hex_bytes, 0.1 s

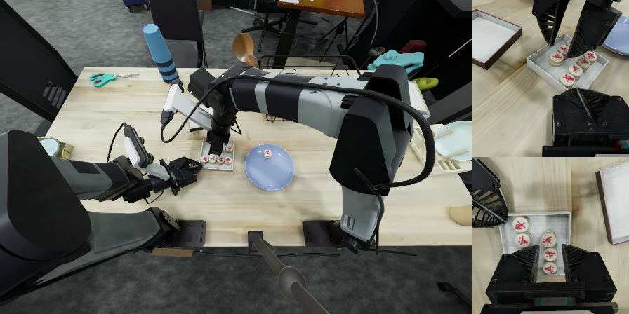R -66 483 261, -25 97 1, 5 0 100, 36. L -115 494 185, 77 37 52, 60 -13 -79, 0. Camera 525, 1 92 40, 100 -2 0

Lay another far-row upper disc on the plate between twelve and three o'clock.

7F78078018008008009AD800800800800800800FFF
